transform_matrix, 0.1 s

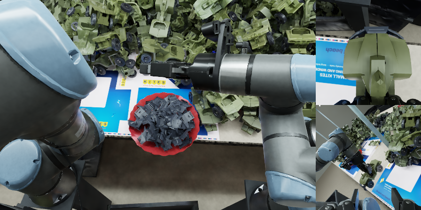R 213 49 353, 27 90 -35, 60 -44 -67, 52. L 259 471 113, -18 -6 -98, -17 99 -3, 19. Camera -118 -10 731, 53 7 -85, 12 -99 -1
right matrix: 0.750 0.602 0.275 0.213 0.026 -0.442 0.897 0.049 0.661 -0.665 -0.347 0.353; gripper: 0.052
left matrix: -0.970 -0.165 -0.180 0.259 -0.158 0.986 -0.057 0.471 0.187 -0.027 -0.982 0.113; gripper: 0.019

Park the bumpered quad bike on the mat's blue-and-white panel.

right matrix: 0.751 0.601 0.275 0.213 0.025 -0.442 0.897 0.049 0.660 -0.666 -0.347 0.353
left matrix: -0.976 -0.115 -0.183 0.264 -0.110 0.993 -0.038 0.472 0.186 -0.017 -0.982 0.078; gripper: 0.000
